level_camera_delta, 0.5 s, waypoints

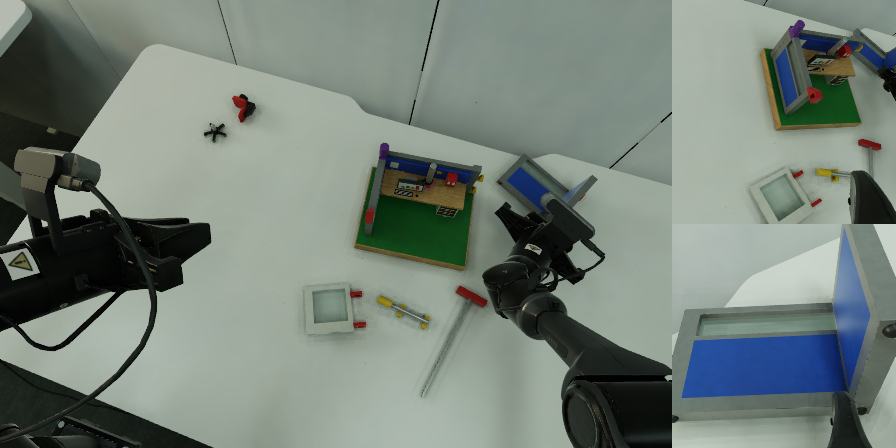R 367 684 296, 59 48 65, 69 11 -71, 34. L -146 385 159, 60 60 52, 80 -47 -38, 25. Camera 733, 0 92 40, 100 0 0

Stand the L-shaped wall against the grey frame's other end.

R497505503498498500501 L496481496506501498501
